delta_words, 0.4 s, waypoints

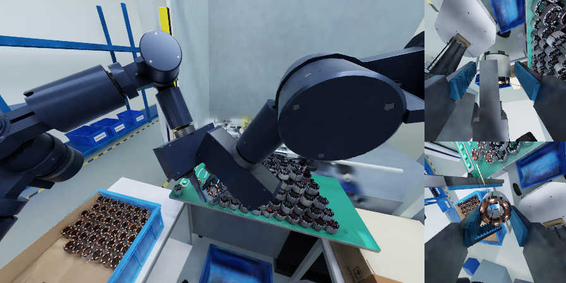R -3 299 253, -38 89 25, 69 46 -56, 35. L -6 301 263, 37 88 -30, 63 0 77, 52. Base. Camera 739, 0 51 86, 100 0 0

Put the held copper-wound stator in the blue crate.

R tipaway 0 close 35 L right 2 down 5 near 2 close 1 B500500500
